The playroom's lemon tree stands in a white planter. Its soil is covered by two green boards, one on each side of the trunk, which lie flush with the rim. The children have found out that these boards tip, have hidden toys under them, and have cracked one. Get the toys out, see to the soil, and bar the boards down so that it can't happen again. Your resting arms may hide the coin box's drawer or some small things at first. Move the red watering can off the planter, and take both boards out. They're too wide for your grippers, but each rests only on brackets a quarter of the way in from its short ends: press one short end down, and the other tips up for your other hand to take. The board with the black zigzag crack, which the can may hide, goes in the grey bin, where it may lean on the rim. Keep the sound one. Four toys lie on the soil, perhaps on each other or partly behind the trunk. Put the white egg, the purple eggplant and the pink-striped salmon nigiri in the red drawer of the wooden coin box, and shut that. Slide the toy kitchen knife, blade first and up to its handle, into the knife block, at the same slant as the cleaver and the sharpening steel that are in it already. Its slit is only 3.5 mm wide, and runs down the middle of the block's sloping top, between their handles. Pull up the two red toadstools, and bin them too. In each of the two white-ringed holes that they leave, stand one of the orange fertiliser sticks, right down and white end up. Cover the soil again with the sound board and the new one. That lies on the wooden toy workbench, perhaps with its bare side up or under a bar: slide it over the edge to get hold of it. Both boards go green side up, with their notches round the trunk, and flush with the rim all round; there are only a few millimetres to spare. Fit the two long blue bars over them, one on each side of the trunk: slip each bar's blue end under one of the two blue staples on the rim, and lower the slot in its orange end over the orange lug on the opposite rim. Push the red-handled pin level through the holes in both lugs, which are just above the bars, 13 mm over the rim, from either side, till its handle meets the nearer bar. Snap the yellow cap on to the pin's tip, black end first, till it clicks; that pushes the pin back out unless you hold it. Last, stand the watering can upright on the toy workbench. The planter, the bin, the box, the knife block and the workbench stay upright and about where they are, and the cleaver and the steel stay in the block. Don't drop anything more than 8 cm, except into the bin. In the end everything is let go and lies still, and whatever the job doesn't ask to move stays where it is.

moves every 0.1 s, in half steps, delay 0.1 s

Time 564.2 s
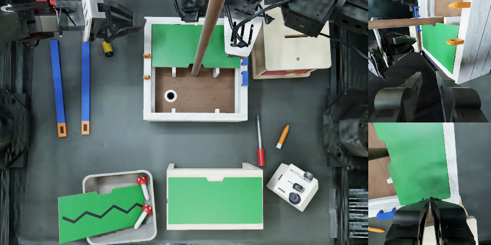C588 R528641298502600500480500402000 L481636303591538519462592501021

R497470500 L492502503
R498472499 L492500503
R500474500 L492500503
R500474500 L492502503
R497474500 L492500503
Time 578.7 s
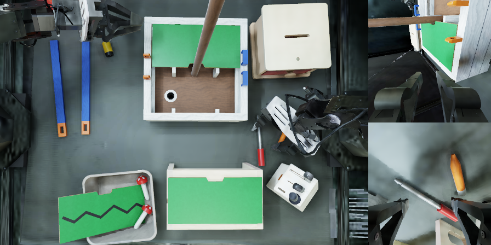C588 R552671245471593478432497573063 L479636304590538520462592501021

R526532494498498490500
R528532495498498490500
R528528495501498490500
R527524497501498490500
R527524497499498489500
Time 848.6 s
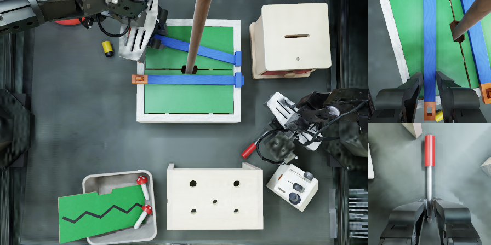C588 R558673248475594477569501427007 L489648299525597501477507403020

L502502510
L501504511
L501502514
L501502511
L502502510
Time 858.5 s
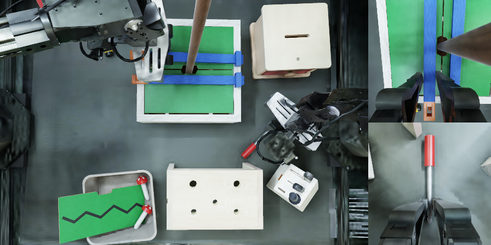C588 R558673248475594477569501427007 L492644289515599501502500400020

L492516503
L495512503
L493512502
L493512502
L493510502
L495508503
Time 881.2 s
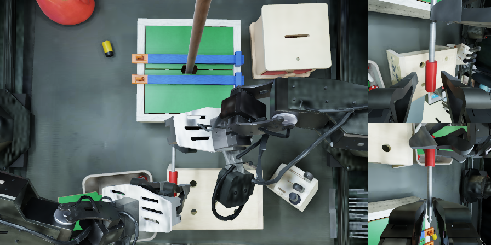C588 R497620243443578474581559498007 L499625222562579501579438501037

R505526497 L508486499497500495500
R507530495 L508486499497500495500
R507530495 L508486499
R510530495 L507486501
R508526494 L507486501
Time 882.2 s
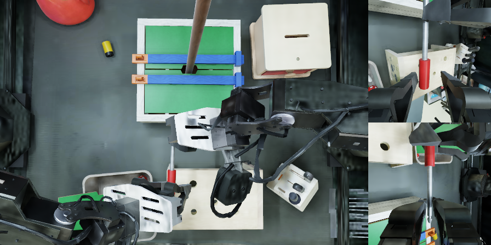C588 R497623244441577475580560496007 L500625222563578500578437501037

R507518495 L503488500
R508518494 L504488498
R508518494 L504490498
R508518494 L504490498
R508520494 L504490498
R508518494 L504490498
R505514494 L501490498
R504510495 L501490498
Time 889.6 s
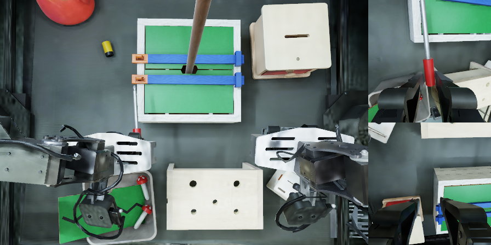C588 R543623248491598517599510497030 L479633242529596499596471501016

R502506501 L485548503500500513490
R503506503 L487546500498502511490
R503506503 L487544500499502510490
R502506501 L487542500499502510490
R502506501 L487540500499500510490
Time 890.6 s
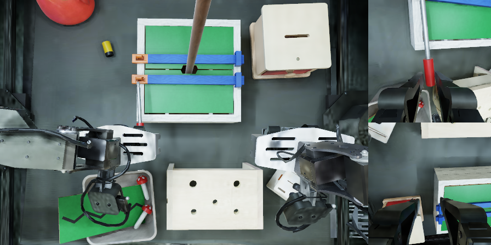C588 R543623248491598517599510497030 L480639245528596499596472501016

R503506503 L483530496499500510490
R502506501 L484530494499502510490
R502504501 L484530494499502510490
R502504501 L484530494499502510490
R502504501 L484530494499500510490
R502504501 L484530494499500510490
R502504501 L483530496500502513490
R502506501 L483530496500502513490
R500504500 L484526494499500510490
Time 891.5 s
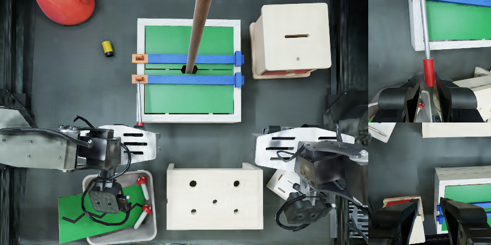C588 R544624248492598518600509497030 L480640245527596499596473501016

L487526494498500509490
L487524494499502507490
L487524494501500508490
L485526495499500510490
L484526494499502510490
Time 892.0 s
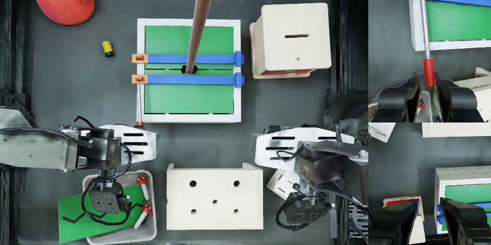C588 R544624248492598518600509496030 L480640245527596499596473502016

L484526494499502510490
L485526493498502509490
L485526493498502509490
L485526495499500510490
L485526495499500510490
L485526495499500510490
L485526495499500510490
L487524497501500508490
L485532495501500508490
L487536494501500508490
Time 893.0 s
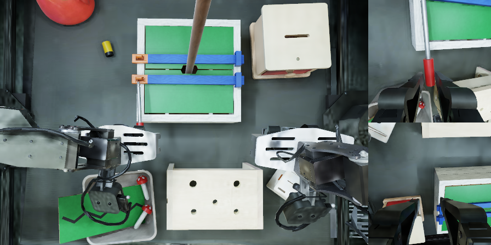C588 R544624248491598518599509497030 L480640245527596499596473501016

L484540494499502510490
L482542493501502511490
L482540493501502511490
L482538493499502510490
L482540493499500510490
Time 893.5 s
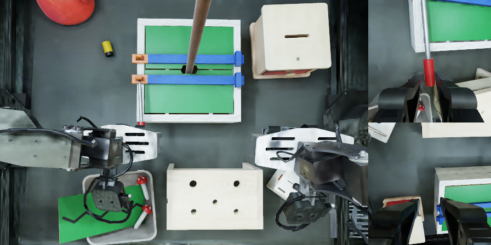C588 R544624248491598518599509497030 L480642245528596499596472501016

L482538493499500510490
L482538493499502510490
L482538493501502508490
L482536493499502510490
L482532493499502510490
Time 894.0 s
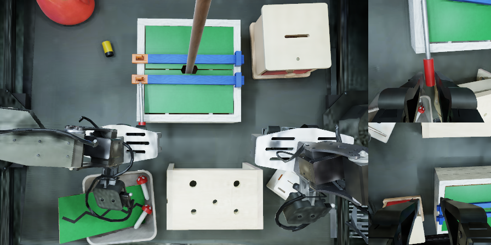C588 R544624248491598518600509497030 L480644245528596499596472501016

L482530493501500511490
L482530493501500511490
L481530492499502510490
L484526491499502510490
L484526491501502508490
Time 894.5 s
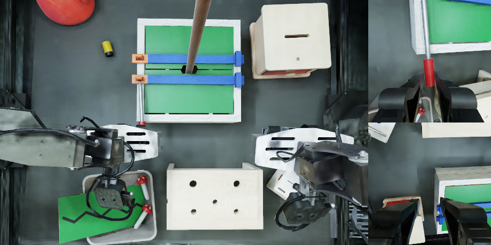C588 R544624248491598518600509497030 L480645246527596500596473502016

L482528490499502510490
L484526491499502510490
L482528493499502510490
L484528491499502510490
L484526491499502510490
L482528490499502510490
L482526490499502510490
L484524491501502508490
L484526491499502510490
L482528490499502510490
L482526490498502509490
L484524491499502507490
L484526491499502510490
L482526490499502510490
L482526493499502510490
L484524491501502508490
L484524491501502508490
L484526491499502510490
L484526491499502510490
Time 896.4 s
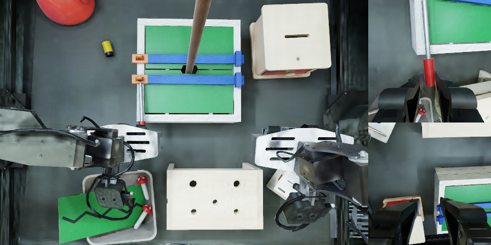C588 R544624248491598518600509497030 L480645246527596500596473502016

L482526490498502509490
L484526491498502509490
L485524490501502508490
L484524491499502510490
L482526493499502510490
L482526493499502510490
L482526490499502510490
L485524490499502510490
L484526491499502510490
L484524491501502508490
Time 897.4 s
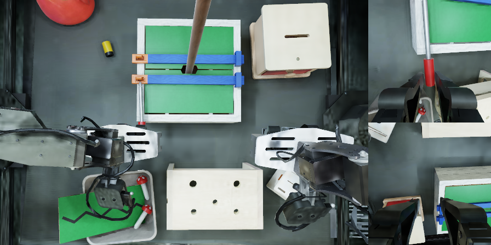C588 R544624248491598518600509497030 L480645246527596500596473502016

L485524490499502507490
L485524490499502507490
L484524491498502509490
L482524490499502510490
L481526492499502510490
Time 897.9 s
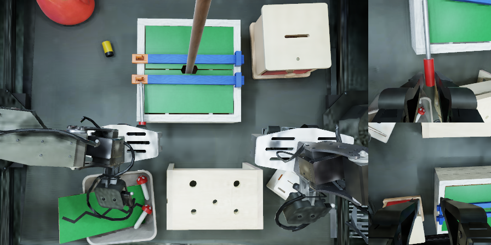C588 R544624248491598518600509497030 L480645246527596500596473502016

L482526490499502510490
L484524491501502508490
L482524493501502508490
L482524493499502510490
L484524491498502509490
L484526491499502510490
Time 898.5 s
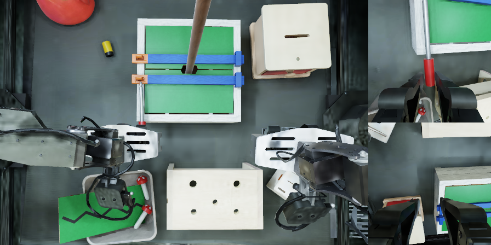C588 R544624248491598518600509497030 L480645246527596500596473502016

L484524491501502508490
L484524491501502508490
L484524491501502508490
L484524491498500509490
L484524491498502509490
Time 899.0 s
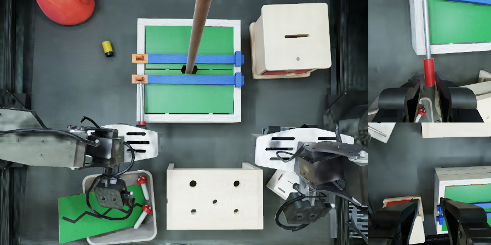C588 R544624248491598518600509497030 L480645246527596500596473502016

L484524491498500509490
L484524491501502508490
L484524491501502508490
L484524491501502508490
L484524491498502509490
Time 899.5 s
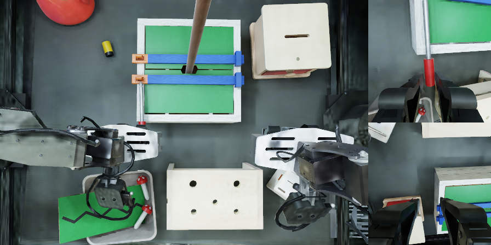C588 R544624248491598518600509497030 L480645246527596500596473502016

L484524491498502509490
L484524491498500509490
L484524491501502508490
L484524491501502508490
L484524491501502508490
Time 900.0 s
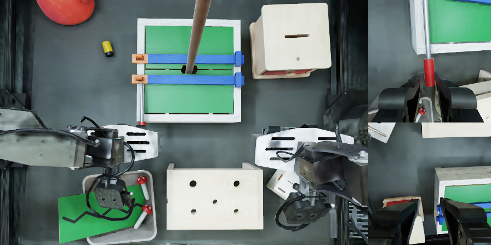C588 R544624248491598518600509497030 L480645246527596500596473502016

L484524491498500509490
L484524491498500509490
L484524491498502509490
L484524491501502508490
L484524491501502508490
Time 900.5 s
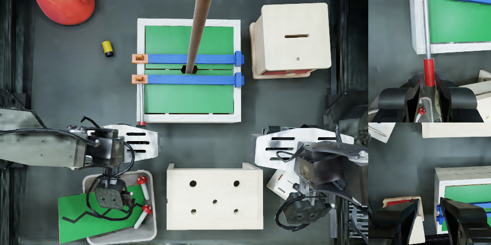C588 R544624248491598518600509497030 L480645246527596500596473502016

L484524491501502508490
L484524491498500509490
L484524491498500509490
L481526492499502510490
L478530492501502511490
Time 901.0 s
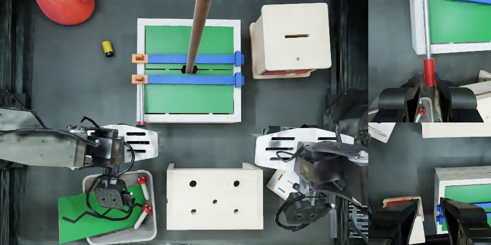C588 R544624248491598518600509497030 L480645246527596500596473502016

L477532490501502511490
L475534492501502514490
L475534492501502514490
L474534493501502514490
L475534492502504513490
L474536491502504513490
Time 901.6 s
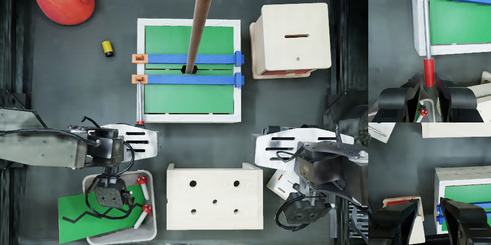C588 R544624248491598518600509497030 L479646246525597501597475501016

L477532490501502511490
L478530489501502511490
L481528489499502510490
L479528487499502510490
L479528487499502510490
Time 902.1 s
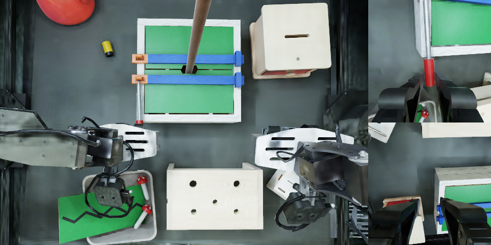C588 R544624248491598518600509497030 L478647246524597501597476501016

L479528487499502510490
L479528487499502510490
L481528489499502510490
L485522490499502510490
L485520493499502507490
L488518492499502507490
L488518492499502507490
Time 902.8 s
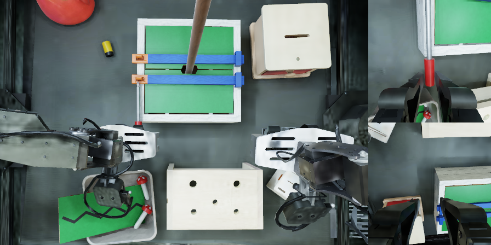C588 R544624248491598518600509497030 L477648246523597501597477501015

L488518492499502507490
L488518492499502507490
L488518492499502507490
L488518492499502507490
L488518492499500507490
L488518492499502507490
L490514494
L491512492
L491512495
L490512497
L490512497
L490512494
L490512497
L490512497
L491512495
L490512497
L490512494
L492510493
L495506493499500502490
L497504492
L499502492
L501500490498500499490
L503496490
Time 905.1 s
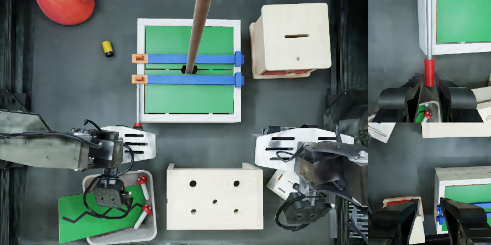C588 R544624248491598518600509497030 L477649245522598501598478501015

L505494491497500497490
L505494491
L507492492
L505494494
L504496495
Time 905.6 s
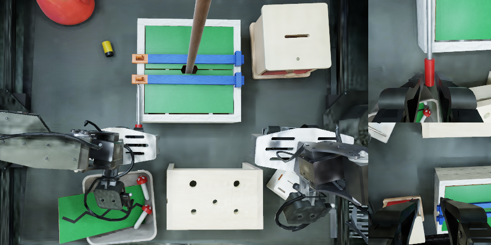C588 R544624248491598518600509497030 L477649244522597500597478501015

L501496496
L501496496
L501498496
L501498496
L501498496
L501498496
L501496496
L503496497
L501496496
L503496497
hold
L501498496
hold
L500498497
hold
L502498501
hold
L500498503
L502496507
L501498508
L502498510
L501498514
L501498517
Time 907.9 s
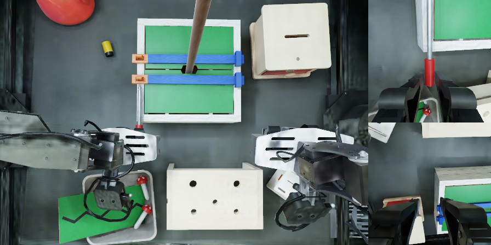C588 R544624248491598518600509497030 L478648244523597499597477501015

L501496517
L501496517
L503496515
L501496517
L501496517
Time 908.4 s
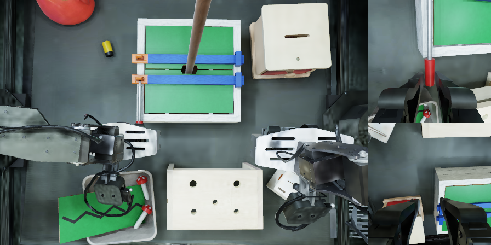C588 R544624248491598518600509497030 L478648246523597499597477501015

L500498518
L500496516
L501496511
L501498508
L499498507
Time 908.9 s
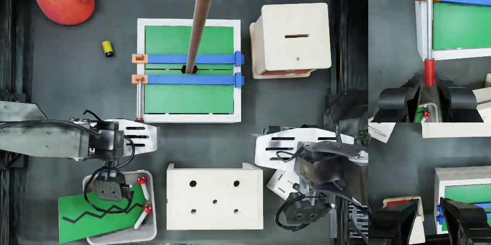C588 R544624248491598518600509497030 L478648248523597499597477501015

L499498507
L499498507
L499500507
L499498507
L499498507
L499500507
L499500507
L499498507
L499500507
L499500510
L501500514
L501500517
L500500521
L499498523
L499498523
L498498514
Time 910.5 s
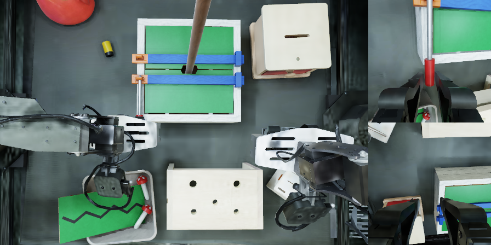C588 R544624248491598518600509497030 L478648250523597499597477501015

L498500509
L499500507
L499500507
L499500507
L499500507
L498500506
L499500504
hold
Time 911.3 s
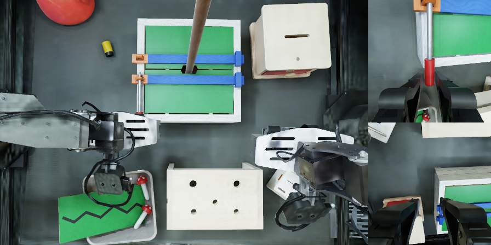C588 R544624248491598518600509497030 L478648251523597499597477501015

hold
L499500510
L497500521
L499500528
L499500528
L499500526
